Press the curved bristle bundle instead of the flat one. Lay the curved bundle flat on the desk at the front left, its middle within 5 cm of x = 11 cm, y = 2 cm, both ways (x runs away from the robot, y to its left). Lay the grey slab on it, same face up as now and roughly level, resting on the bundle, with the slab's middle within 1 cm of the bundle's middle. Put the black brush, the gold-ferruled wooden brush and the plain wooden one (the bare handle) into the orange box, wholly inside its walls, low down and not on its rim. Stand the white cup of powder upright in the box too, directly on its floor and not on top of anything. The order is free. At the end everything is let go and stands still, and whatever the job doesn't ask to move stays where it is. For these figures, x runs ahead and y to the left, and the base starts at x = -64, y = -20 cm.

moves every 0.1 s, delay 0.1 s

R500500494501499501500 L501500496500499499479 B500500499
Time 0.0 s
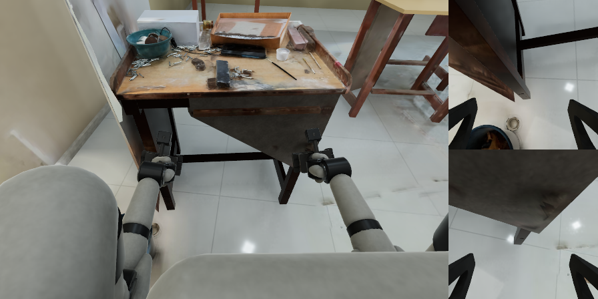C547 R576655388506566575598484506089e573604268 L444657385488566575598520498089e454604266

R502499488 L503497492499499499479
R503500476501498502500 L505496482498498497488
R504501466502497504500 L506493477498497496500
R507495454502497505500 L509489469497495495500
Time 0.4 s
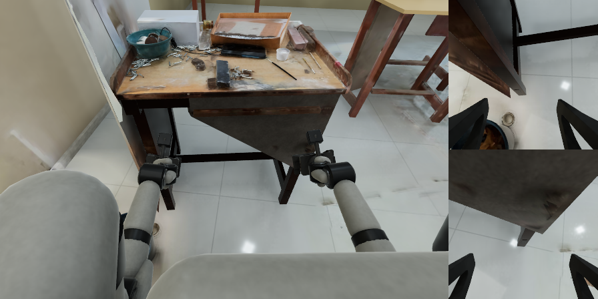C547 R575652381501563578599487509089e575606259 L447656379490567573599515500067e456606261

R507490447502496505500 L511485463496494494500e517513469
R505474457503494506500 L515475469497494493500e523512477
R505464468502494506500 L518469477497495492500
R503461485503495505500 L515467489498496493500
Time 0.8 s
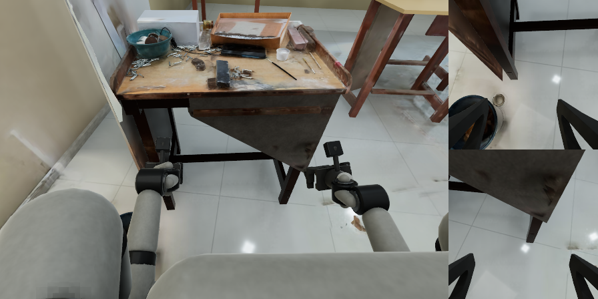C547 R578642364490559580599496515089e580607243 L453649365491573567600506507067e462610254

R501464495503496504500 L510467497499496495500
R501478497501498503500 L506476500499497496500e518501509
R501486497500498502500 L505480503500498497500e516501509
R500495498 L501488503
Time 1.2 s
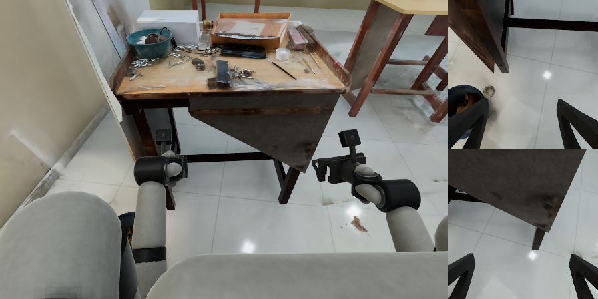C547 R578630363484555582598500519089e582606240 L457640364493575565599499511067e467611254

L499493503
L498495502
L498495502
L498495502
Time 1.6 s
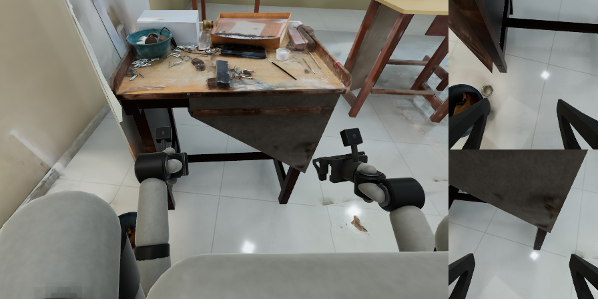C547 R579630363484556582598500519089e583606240 L457639364493575565599499512067e469611255

L498495502
L499496502
L499498501
hold
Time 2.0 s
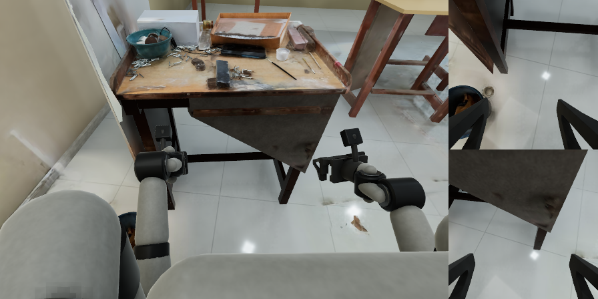C547 R579630363484556581598500519089e583605240 L457638365493575566599499512067e469610256

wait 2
R500493500e499493500 L500493500e501493499
R500486500e499487500 L500486500e501486499
R500480501e500481500 L500480500e500481499
R501478501e500479501 L500479499e500479499
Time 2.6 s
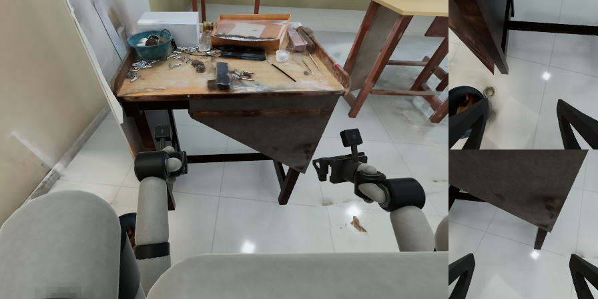C547 R581628361484556581598501519089e585604237 L459636363493575566599500511067e471608254

R501477501e499479501 L500479500e500479499
R501477501e500479501 L501479500e500479499
R500477501e500479501 L500479499e500479499
R500477501e500478501 L500479500e500478499
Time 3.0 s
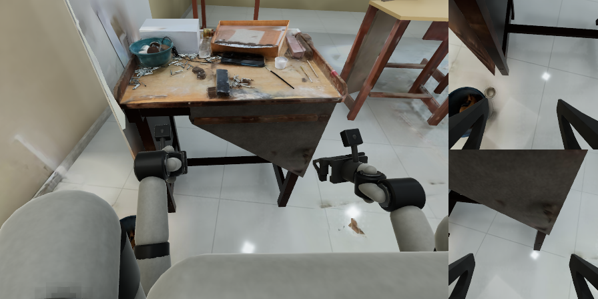C547 R581630361484556581598501519089e584606237 L458638364493575566599499511067e470610254

R500477501e499478501 L501479500e500478499
R500477501e500478501 L500479500e500478499
R500477501e500479501 L500479500e500479499
R500477501e500479501 L500480500e500479499
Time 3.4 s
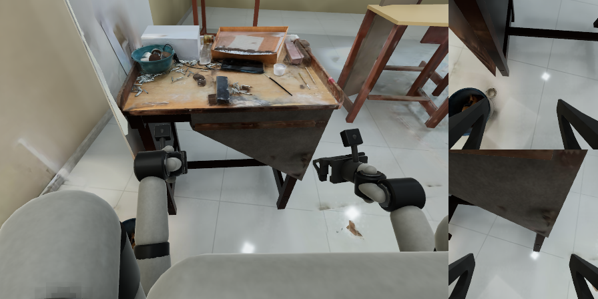C548 R581630360483556581598501520089e586606236 L459637361492575566599499512067e472610252

R500477501e500478501 L500480500e500478499
R500477501e500478501 L500479500e500478499
R500477501e499478501 L500479500e500478499
R500477501e499479501 L501480500e500479499
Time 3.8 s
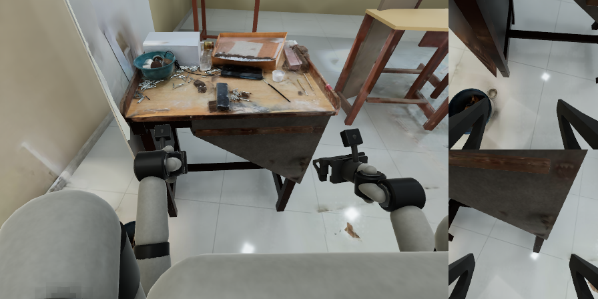C546 R580628363484556581598501519089e584604239 L458636365493575566599499511067e470609256

R500477501e500479501 L501480500e500479499
R500477501e500479501 L500480500e500479499
R500477501e500478501 L501479500e500478499
R500477501e500478501 L501479500e500478499
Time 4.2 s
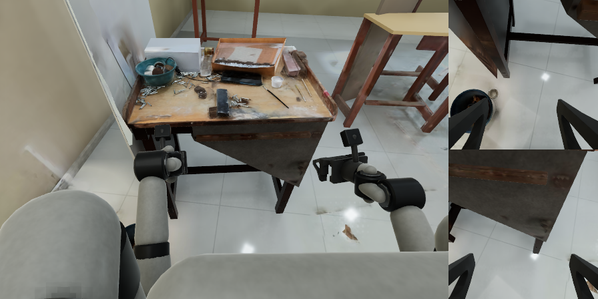C546 R582628363483556581598501520089e587604239 L460635364492575566599499512067e473608255

R500477501e499478501 L500479500e500478499
R500477501e499479501 L501480500e500479499
R500477501e500479501 L501480500e500479499
R500477501e500479501 L500480500e500479499
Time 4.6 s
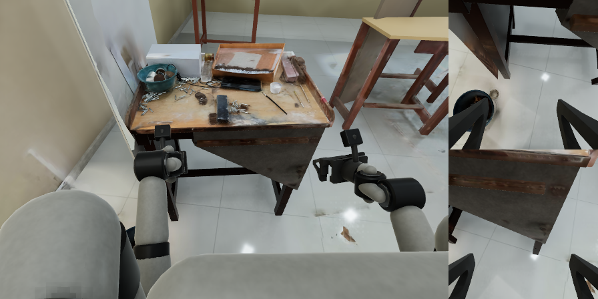C546 R581630361484556581598501519089e584606238 L459638364493575566599499511067e471611255

R500477501e499478501 L500479500e500478499
R500477501e500478501 L500479500e500478499
R500477501e500478501 L500479500e500478499
R500477501e499479501 L500480500e500479499
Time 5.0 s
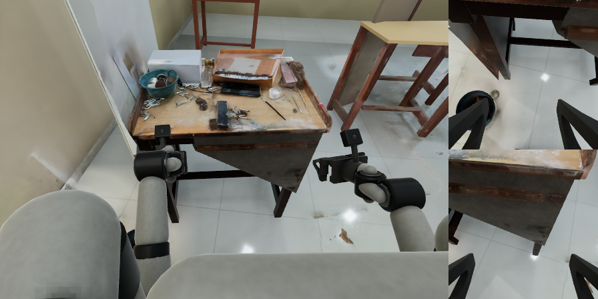C547 R582629362483556581598501520089e587605239 L460637363492575566599499513067e473610254

R500477501e500479501 L501479500e500479499
R500477501e500478501 L500479500e500479499
R500477501e500478501 L500479500e500478499
R500477501e499478501 L500479500e500478499
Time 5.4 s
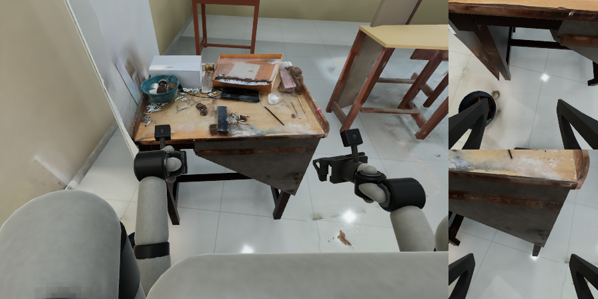C546 R579628364484556581598501518089e582605240 L457636367493575566599499511067e468610258

R500479501e500481501 L500481500e500481499
R500486501e500488501 L501488500e500488499
R500493502e499493501 L500495499e500493498
R501498501e498495500 Le500495497
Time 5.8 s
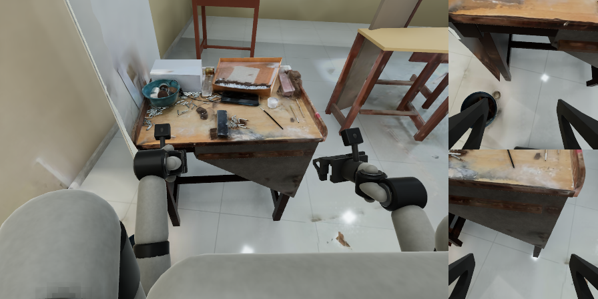C547 R580631360483556581598501520089e584607236 L458638362493575566599500511067e470612253

R502498501e499496500 Le500496498
R501498502e499499501 Le500499498
R501499501 L501502499
hold
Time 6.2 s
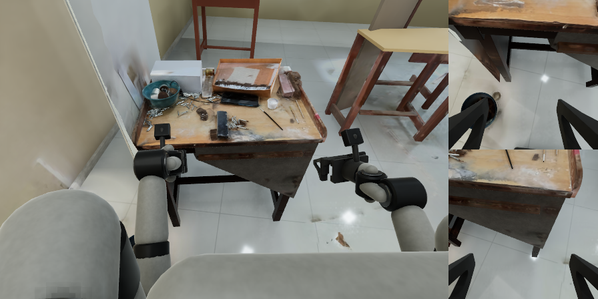C547 R581631360484556581598500519089e584608236 L458639362493575566599499511067e470613253

hold
hold
hold
hold
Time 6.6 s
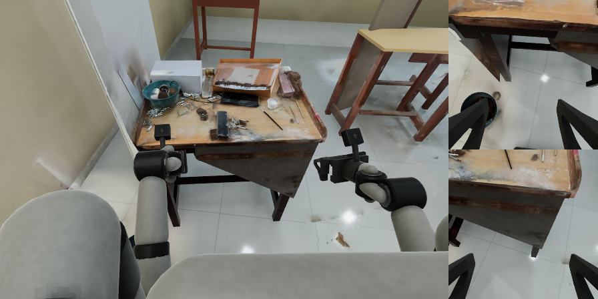C547 R581631360484556581598500519089e584608237 L458639362493575566599499512067e470613253

hold
B505499500
B510498499
B514497499
B518496499
B519495499
B519495499
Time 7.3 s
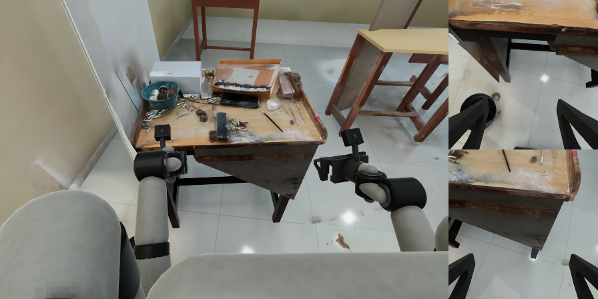C547 R582630363485556581598500519089e585606239 L459638365493575566599499511067e471611256

B519495499
B519495499
B519495499
B519495499
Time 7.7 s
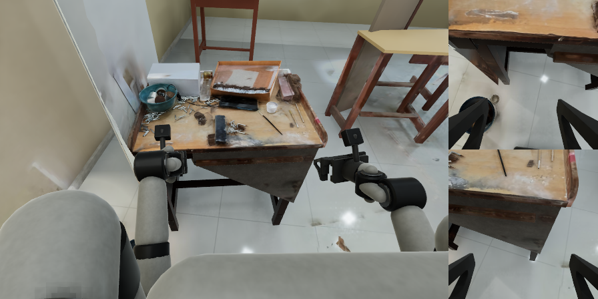C547 R579631361486556582598500517089e581607238 L457639366494575566599499510067e467612256

B519495499
B519496499
B519496499
B519496499
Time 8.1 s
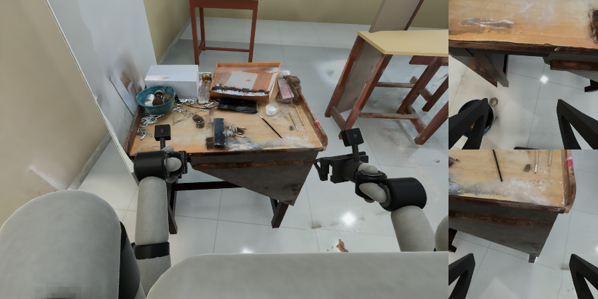C547 R581630362484556581598500519089e585606239 L459638364493575566599499512067e471611255

B518495499
B518495499
B518495499
B519495499
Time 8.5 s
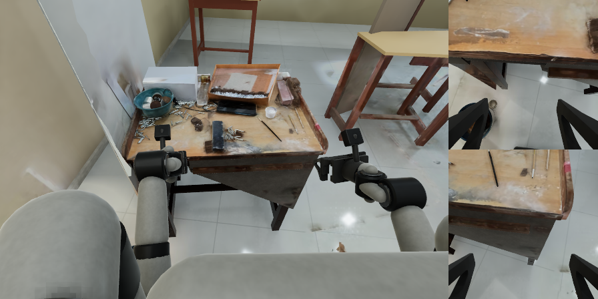C547 R582631363484556581598500519089e585607240 L459639365493575566599499511067e472612256

B519495499
B519495499
B519495499
B519495498
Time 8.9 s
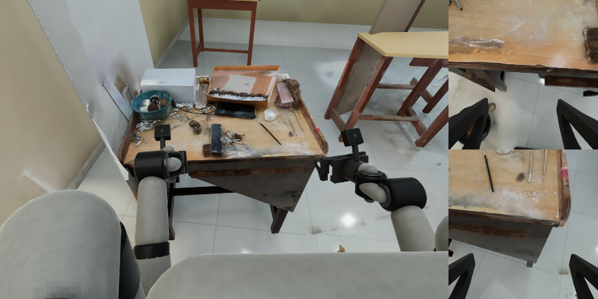C546 R580629363485556581598500519089e583605240 L457637366493575566599499511067e469610256

B519496499
B519496499
B519496499
B519495499
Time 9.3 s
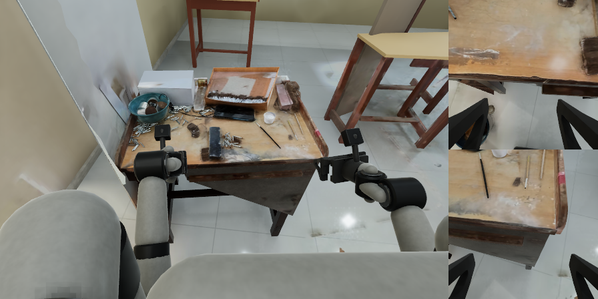C547 R578627365484556581598500519089e582604242 L455635367493575566599499512067e468608258

B519495499
B519495499
B519495499
B519495499
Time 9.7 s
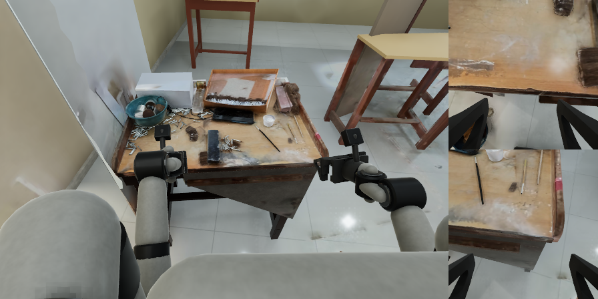C547 R582627361485556581598500519089e585604237 L459635364493575566599499511067e472609254

B519495499
B519495499
B519495499
B519495499
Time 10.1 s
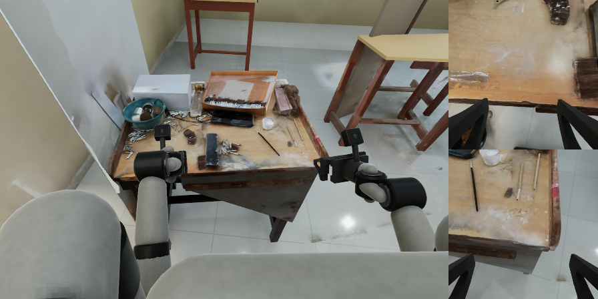C546 R582629364484556581598500519089e585605241 L459637367493575566599499511067e471610257

B518496499
B518496499
B518496499
B519495499
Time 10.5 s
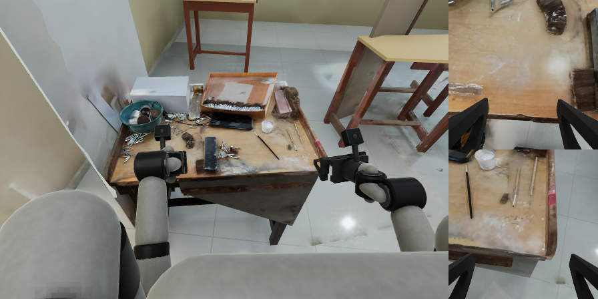C547 R581629362485556581598500518089e584606239 L458637365493575566599499511067e470611256

B519495499
B519495499
B519495499
B519495498
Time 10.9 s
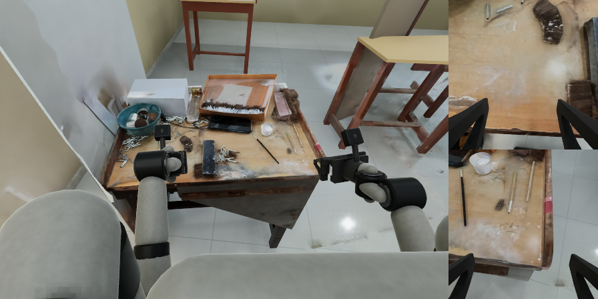C547 R580627361484556581598500519089e584604238 L458636363493575566599499512067e470609254

B519495499
B519495499
B519495499
B519495499
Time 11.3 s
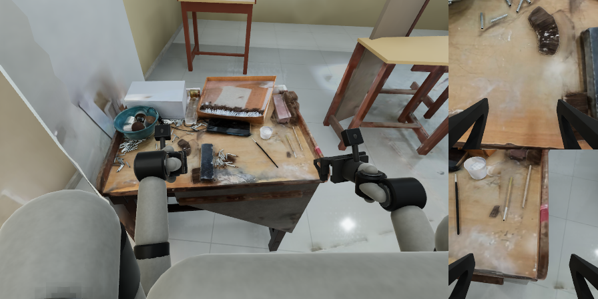C547 R584631363485556581598500519089e587607240 L461639366493575566599499511067e473612257

B519496499
B519496499
B519496499
B519495499
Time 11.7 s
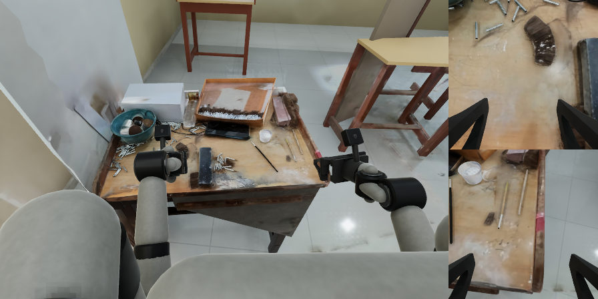C547 R583631363485556581598500518089e585608240 L460639366493575566599499511067e472612257

B519495499
B519495499
B519495498
B519495499
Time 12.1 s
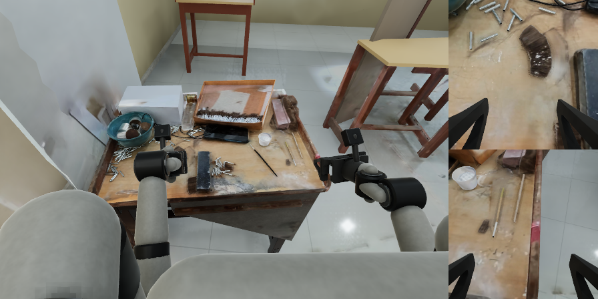C547 R581630364484556581598500519089e584606241 L458638367493575566599499511067e470611257

B518495499
B518495499
B518495499
B519496499
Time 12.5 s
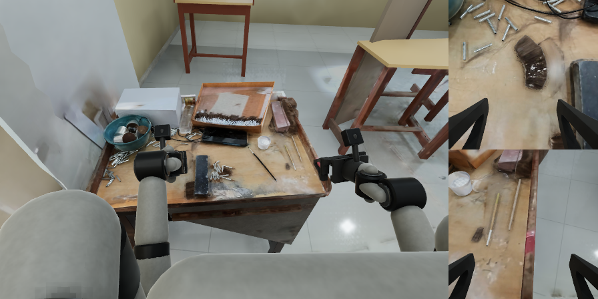C546 R580628364485556581598500518089e583604240 L457636367493575566599499511067e469609257

B519496499
B519496499
B519495499
B514496499
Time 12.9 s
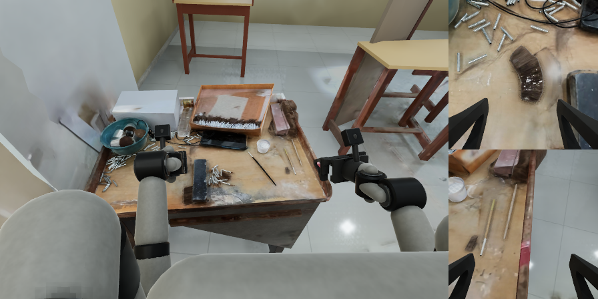C547 R583629364485556581598500519089e586605240 L461637367493575566599499511067e473610257

B509497499
B505498499
hold
hold
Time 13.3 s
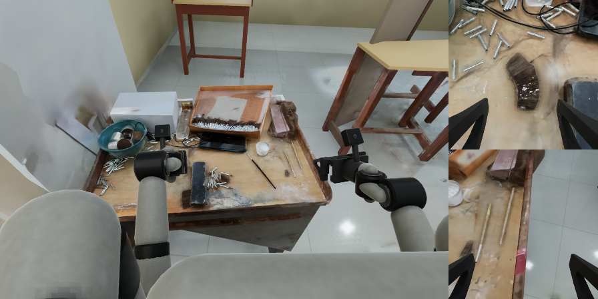C546 R576627361485556582598500518089e578603237 L453635365494575566599499510067e464608256

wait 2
L499502505497500500500
L499504510494499500500
L499505519491499499500
L496505525489499499500
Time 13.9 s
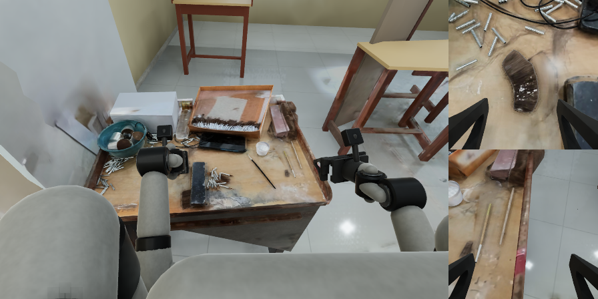C546 R576627361485556582598500518089e578603237 L454639368495580559599499510067e464606262

L495503522490500500500
L497499518493500500500
L499498509497500500500
L499498503
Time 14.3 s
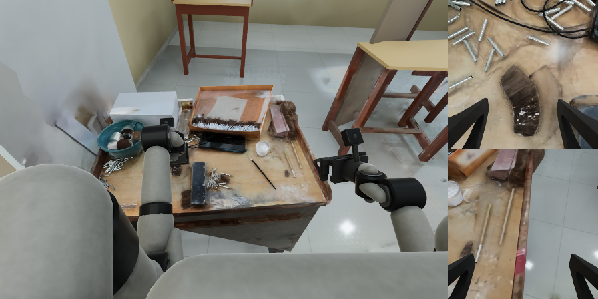C546 R576627361485556582598500518089e578603237 L453640375495586550599500511067e464602273

hold
hold
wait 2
L499505499
L499510499
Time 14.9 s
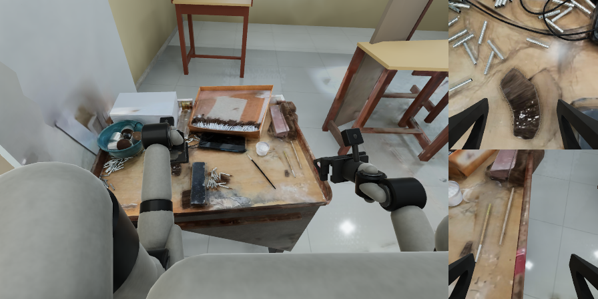C546 R576627361485556582598500518089e578603237 L453640375495586550599500511067e464601274

L499517499500499500500
L499523498
L499520498
L499513499
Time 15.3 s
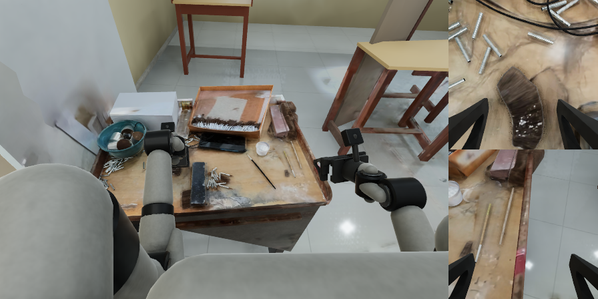C546 R576627361485556582598500518089e578603237 L452648374494586550599500511067e464602273

L499506500
L499502499e506500500
L499501499500499500467e506500500
L501501499499499500467
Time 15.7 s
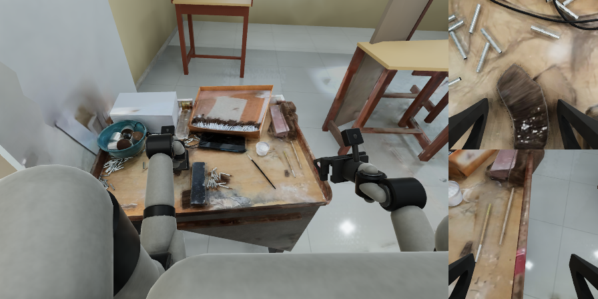C546 R576627361485556582598500518089e578603237 L452650374494586550599501512055e465602273

L501499500500499499479
L501499500500500500492
L500499500500500500492
L500499500500500500492
